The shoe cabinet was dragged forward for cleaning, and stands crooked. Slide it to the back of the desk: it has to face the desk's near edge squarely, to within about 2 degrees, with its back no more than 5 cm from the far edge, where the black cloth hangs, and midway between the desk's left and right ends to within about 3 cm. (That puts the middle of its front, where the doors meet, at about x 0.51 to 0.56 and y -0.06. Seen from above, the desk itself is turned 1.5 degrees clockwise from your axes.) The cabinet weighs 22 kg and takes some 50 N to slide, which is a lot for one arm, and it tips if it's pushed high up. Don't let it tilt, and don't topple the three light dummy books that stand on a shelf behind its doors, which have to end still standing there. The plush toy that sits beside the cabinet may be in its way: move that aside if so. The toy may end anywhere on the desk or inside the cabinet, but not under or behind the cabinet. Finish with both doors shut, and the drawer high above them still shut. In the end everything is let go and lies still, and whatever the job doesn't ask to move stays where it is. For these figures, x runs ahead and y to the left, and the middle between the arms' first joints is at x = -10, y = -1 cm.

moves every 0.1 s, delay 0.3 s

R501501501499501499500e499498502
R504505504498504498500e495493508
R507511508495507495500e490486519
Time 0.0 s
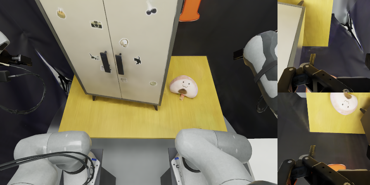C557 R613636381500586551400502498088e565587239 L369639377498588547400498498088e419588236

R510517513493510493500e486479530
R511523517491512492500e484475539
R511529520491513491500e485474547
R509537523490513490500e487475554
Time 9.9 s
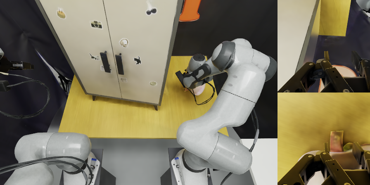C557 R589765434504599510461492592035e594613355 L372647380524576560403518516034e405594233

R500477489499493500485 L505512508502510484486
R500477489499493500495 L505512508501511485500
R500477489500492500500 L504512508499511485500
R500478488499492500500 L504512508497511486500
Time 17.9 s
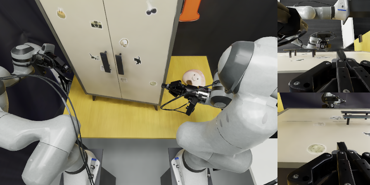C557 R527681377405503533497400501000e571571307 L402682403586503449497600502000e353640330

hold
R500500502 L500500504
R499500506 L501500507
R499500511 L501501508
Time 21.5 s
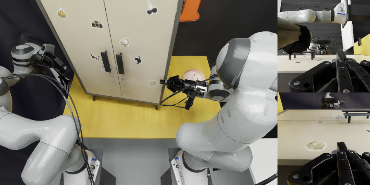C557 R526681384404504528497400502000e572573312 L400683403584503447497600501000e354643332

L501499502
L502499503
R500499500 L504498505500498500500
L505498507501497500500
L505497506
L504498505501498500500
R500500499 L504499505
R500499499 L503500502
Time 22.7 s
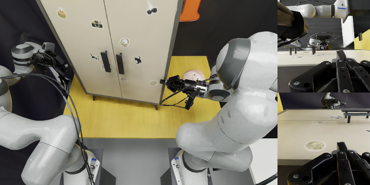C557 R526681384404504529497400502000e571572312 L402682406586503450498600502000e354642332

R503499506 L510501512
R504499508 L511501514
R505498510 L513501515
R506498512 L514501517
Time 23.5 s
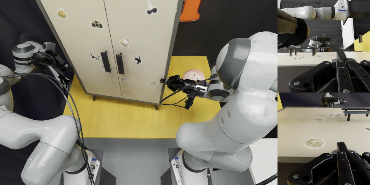C557 R526681385404504529497400501000e572572312 L402682406585503448497600502000e355643334

R512496520500503500500 L521500524500496500500
R512497519500503500500 L521501524501496500500e507503510
R512498519500503500500 L521501525501496500500
R512499519500503500500 L524501529501495500500e508503512
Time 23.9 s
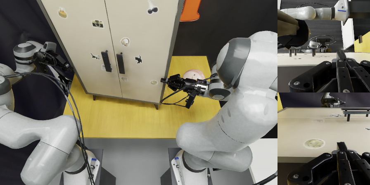C557 R527681386404504528497400502000e572573313 L403682406585503447497600501000e355643334

R513499521500504500500 L524500525500497500500
R513499522500504499500 L531501535501495501500e511504516
R515498523501504499500 L530500525
R513497522500504499500e503502504 L535500532501497501500e512504517
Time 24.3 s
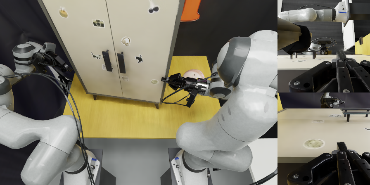C557 R528681387404503527497400502000e573573314 L402682408587503450498600501000e355643334

R500500500500500500500 L500500500
R500500500 L500500500500500500500
R497501496 L506499499
R498500498 L495500496
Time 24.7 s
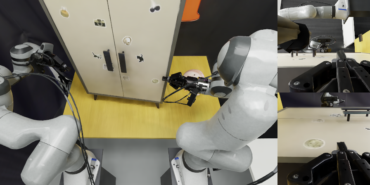C557 R529681388404504528497400502000e573574315 L398682406587502452498600501000e355643333

R498500498 L494501498
hold
L503501501
hold
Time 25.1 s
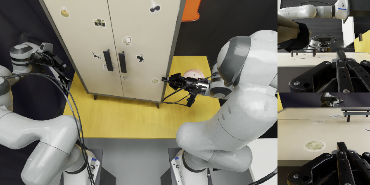C557 R528681387404503528497400502000e573573315 L398682406587502450498600501000e355643333

hold
hold
hold
hold
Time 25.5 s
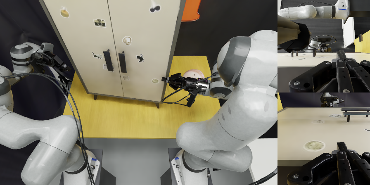C557 R528681387404503528497400502000e573573315 L399682406586502450498600501000e355643333

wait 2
L505499501
R500501500 L509499502500499500500
L510500502500498500500
L508500500500498500500
R501502500 L506499500501498500500
R501503500 L507498501
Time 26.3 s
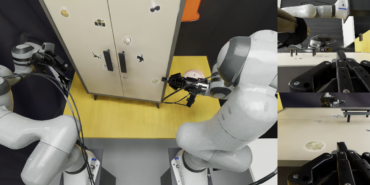C557 R528681387404503528497400502000e573573315 L402682407587502450498600501000e354643333

R500504500 L505498502
L502499502
R502502504 L502500504
R505502507500501499500 L504500506
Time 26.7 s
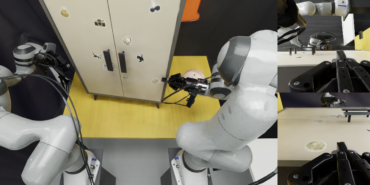C557 R528682387404503528497400502000e573574315 L404682407587503451498600502000e354641332

R504502507 L506501508
R502500504 L508501510
R504500506 L509501511
R505500509 L510501513
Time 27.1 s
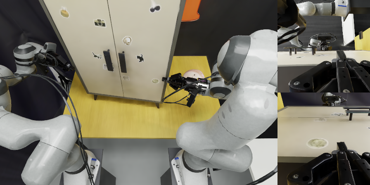C557 R529682388404504528496400501000e574574316 L404682407587503451498600502000e354641332

R506500510 L511501514
R507499512 L513501516
R508499514 L514501517500497501500
R509498516 L516501519500496500500
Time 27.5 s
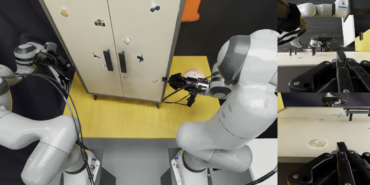C557 R529682388404504527496400501000e574574317 L404682407586503450498600501000e354642333

R511498518 L517501520501496500500
R512498519500503500500 L518501522501496500500
R512499519500503500500 L518500522500496500500
R513498522501503500500e505504508 L519500523500496500500
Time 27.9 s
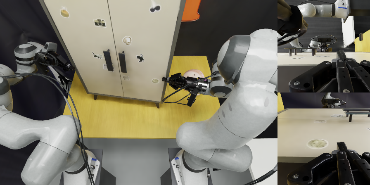C557 R530682389404504526496400501000e574574317 L405682407586503449498600501000e355642333

R514499523e506505510 L520500524501496500500
R515499523 L522499527501496500500e507504511
R515498523500505500500 L525498530501495500500e509504513
R517497526500505499500e504502504 L526499526
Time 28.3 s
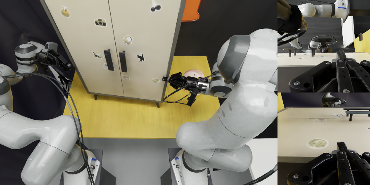C557 R530683390403504525497400501000e575575318 L404683407586503449497600501000e355642334

R516497526500504499500 L531497534501495499500e511503516
R517498527500505500500 L530498527
R516498526500504500500e505504508 L521499528500494500500e508502511
R515499525500503499500 L519499529500493500500
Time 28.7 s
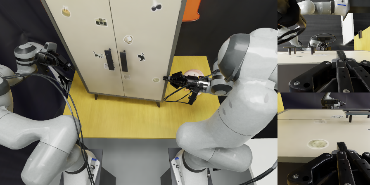C557 R531683391403504525497400501000e575576320 L407682409586503449497600501000e355643333

R520499532500504499500e507506511 L527498541501491500500e511502515
R500500500500500500500 L500500500500500500500
R500500500500500500500 L500500500500500500500
R501499503 L503499494499504500500
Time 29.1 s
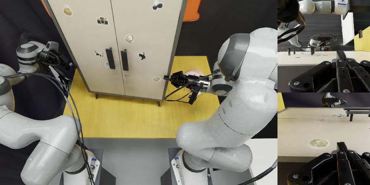C557 R531683391403504525496400502000e576576320 L405683406585503448497600501000e355643334

R498501497 L496501494
L496501500
hold
hold
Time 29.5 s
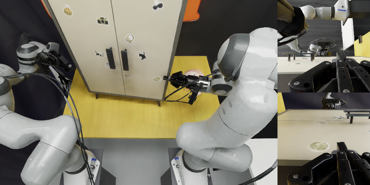C557 R531683391403504525496400502000e575576320 L405683406585503448497600500000e355643334

hold
L498500500
hold
hold
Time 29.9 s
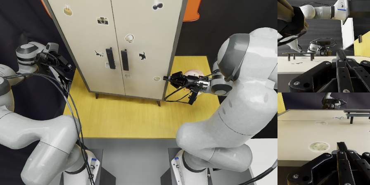C557 R531683391403504525496400502000e575576320 L405683406585503448497600501000e355643334

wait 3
L501499503500499500500
L503498505501498500500
L504497507501497500500
L505497507501497500500
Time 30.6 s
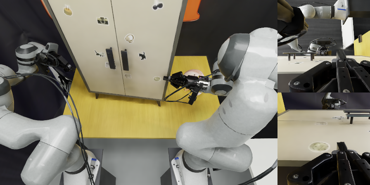C557 R531683391403504525496400501000e576576320 L405683407585503448497600501000e355643334

L504497507500497500500
L504497506500497500500
R502499502500501500500 L503498504
R503498504500502500500 L502498503
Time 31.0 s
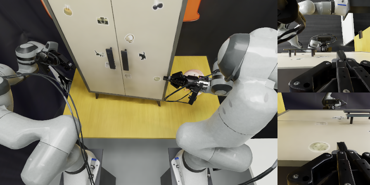C557 R531683391403504525496400501000e576576320 L406682410587503452497600502000e355642333

R504496506500503501500 L504499505
R503496507500503501500 L506499507
R502497505 L507499510
R503499506 L509500512
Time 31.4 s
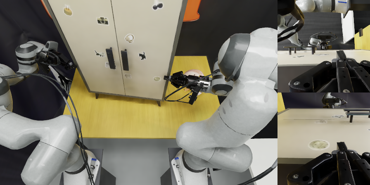C557 R532683392404504527497400501000e576576320 L407682410588503453497600502000e355642333

R504501508 L510500514
R505502511 L511500515
R506502512 L512500517
R507501514500503499500 L514501518
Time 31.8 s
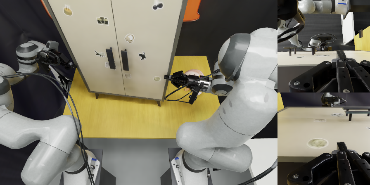C557 R532683392404503527497400501000e576576320 L407682410587503451497600501000e355642334

R509500516500503498500 L515501520501497500500
R510500518500503498500 L517501521501496500500
R511499519500504499500 L518501523501496500500
R510500519500504500500 L518501523500496500500e507504510
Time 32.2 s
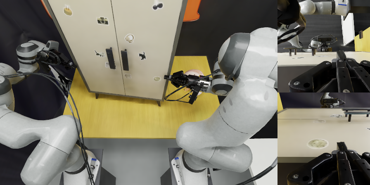C557 R532683392403502525498400501000e577576321 L407682410587503450497600501000e356643335

R511502520500504499500 L519501525500495500500
R511501520500504499500 L519502525501495500500
R511500520500504499500 L519502527501495500500e508504511
R512499521500504499500 L520501527501495500500
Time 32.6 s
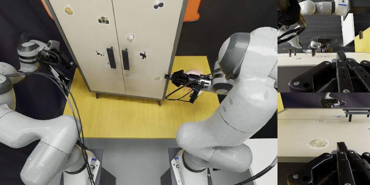C557 R534683394403503525498400501000e577577322 L408682410586503449497600501000e356643336

R511497520500504499500 L520500527501495500500e508504511
R512497523500504499500e502502504 L521500528500495500500
R512498523500504500500 L522500529500495500500
R511498521500504500500 L521499529500494500500e509504512
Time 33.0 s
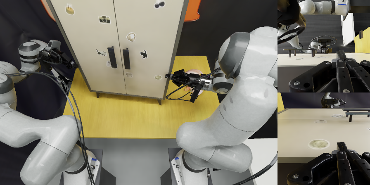C557 R535683395403503525497400501000e578577323 L409682411586503449497600501000e357643337

R512498523500504500500e503504506 L522499530501494500500
R511499523500503500500 L523497530501494500500e509503511
R511498523500504500500e502503505 L524496531501494500500e509503512
R511498524500504500500 L525497531501495500500
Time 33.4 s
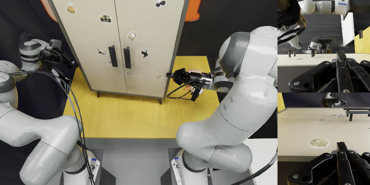C557 R536683397403503524497400502000e578578324 L410682413586503449497600501000e358643338

R510498522500505499500 L533496546502491500500e512505516
R509498520500505499500 L529495526
R506499516500504499500 L531495535501494500500e511506515
R506500515500504499500 L530496523
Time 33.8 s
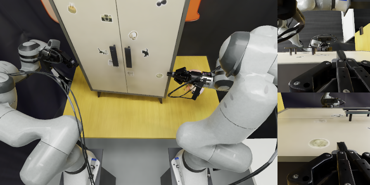C557 R538683399403503525497400502000e579579325 L408682412586503450497600501000e358643337

R500500500500500500500 L500500500500500500500e511506515
L497501491499503500500
R500500500 L500500500500500500500
R500500500 L500500500500500500500
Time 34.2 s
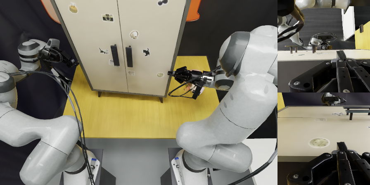C557 R538683400403503526497400502000e579579325 L409682416588504453497600502000e358642338

hold
L498501497
L498501500
hold
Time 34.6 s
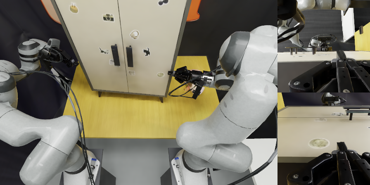C557 R538683400403503525497400502000e579579326 L409681415588503452497600501000e358642338

hold
hold
hold
hold
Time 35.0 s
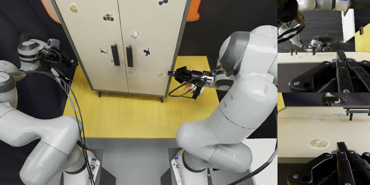C557 R538683400403503525497400502000e579579326 L408682415588503453497600501000e358642338

hold
hold
hold
L503500499
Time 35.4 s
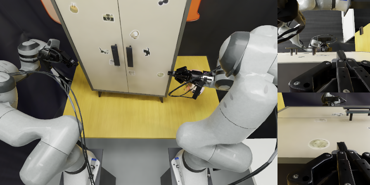C557 R538683400403503525497400502000e579579325 L408682415588503452497600501000e358642338

L506500499500499500500
L509500499
L509500499500498500500
L508499499
L508499500500498500500
R500501500 L506499501
L505499503
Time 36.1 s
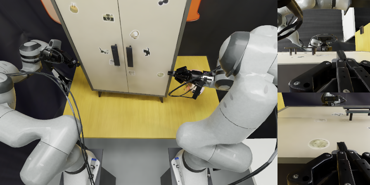C557 R538683400403503525497400502000e579579325 L411682414589503454497600501000e357642336

R500497503 L505499506
R501494505501501499500 L507499508
R501495505 L509500510
R502498505 L510500513
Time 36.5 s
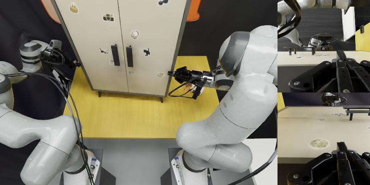C557 R538683400403503525497400502000e579579325 L412682413589503454497600501000e356641335

R503500507 L511500514
R505500510 L512500516
R506500511 L514500518500497500500
R506500513 L515500519500496500500
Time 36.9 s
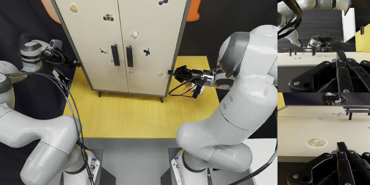C557 R538682400403504525496400501000e578578324 L412682413588503453497600501000e357641336

R508500515 L517500521501496500500
R509500517 L518500523501496500500
R510499519 L519500524501496500500
R510499518 L519499525500496500500e507505510
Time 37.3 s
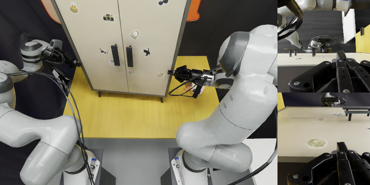C557 R538682400403504524497400501000e579579325 L412682413588503452497600501000e357641337

R510499519 L520499526500495500500
R510501519 L520498525501495500500
R509501517 L520497526501495500500e507501509
R510502519 L521497526501495500500
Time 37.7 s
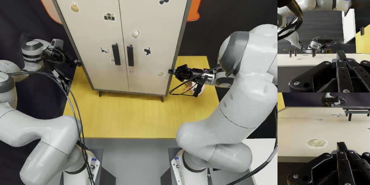C557 R539682402403504524496400501000e579579326 L414682415587503451497600501000e358642338

R510501518 L521497527500495500500e509503512
R510500519 L522498528500495500500
R510500518 L521497527500495500500e510503513
R510500518 L521498528500495500500
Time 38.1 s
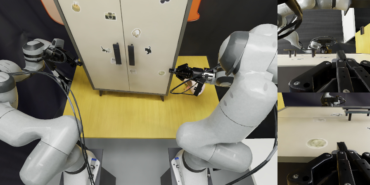C557 R540682404403503523497400501000e580580327 L415682416588503452497600501000e358643339

R510499518 L521497527501495500500
R509499516 L520496525501495499500e509501511
R509499518 L520496527500495499500
R509499518500502500500 L520497527500495499500
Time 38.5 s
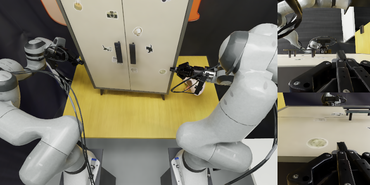C557 R542682406403504524497400501000e581581329 L416682418588504452496600501000e360643340

R508499515 L519496526500495499500e510502511
R508500515 L519496525500495500500
R507499513 L518495525501495500500e508498509
R507500515e502502503 L518495523501495500500
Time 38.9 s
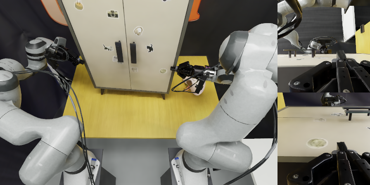C557 R543682408403503523497400501000e581581329 L417682419587503452497600501000e360644341

R506501513 L518496523500495500500
R505500511 L517498520500495499500
R504501509 L515499518500496499500
R504501509 L515499518500496499500
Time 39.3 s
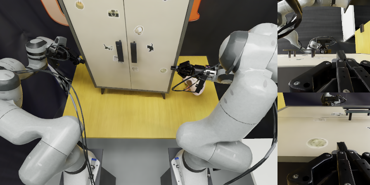C557 R543682409403503524497400501000e581582330 L418682420588504453496600501000e361644342

R504501509 L515499518500496500500
R504501509 L515499518500496500500
R504501509 L515498518501496500500
R504501509 L515498518501496500500
R505500511 L516498520501496500500
R507500513 L518499521500496500500
R508500515 L519499523500495500500
R509500516 L520498525500495500500e510501511
R510499519 L522498526500495500500
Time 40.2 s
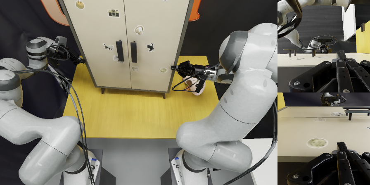C557 R543682409403503524497400501000e582582330 L418682420588503452497600501000e361644342

R510499519500502500500 L522498527501495500500e511501512
R510499520 L523498529501494500500
R511500521e505506508 L526497534501493500500e513499513
R500500500500500500500 L500500500500500500500
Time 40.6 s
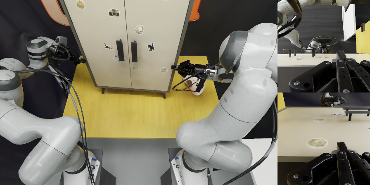C557 R544682410403503523497400501000e582583331 L418682420588503452497600500000e361645342

R500500500500500500500 L500500500500500500500
R497501494 L501498505
R498501497 L507498503
R499502497
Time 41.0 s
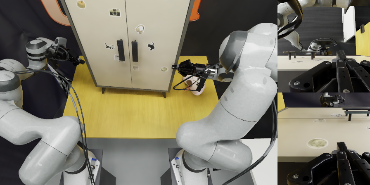C557 R544682410403503522497400502000e583583332 L415683420589502454498600500000e361645341

L498500499
hold
L502500500
hold
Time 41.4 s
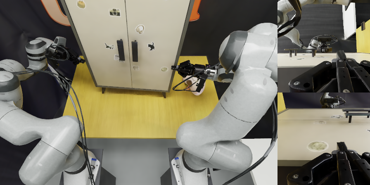C557 R544683409402503521497400502000e582583331 L417682421589502454497600500000e360645341

hold
hold
hold
hold
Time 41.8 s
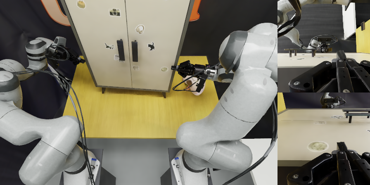C557 R544683409402503521497400501000e582583331 L417682421589503454497600500000e360645341

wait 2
R500499501 L502499501
L505499503501499500500
L506499504501498501500
L506500504
L504500503
L504500504
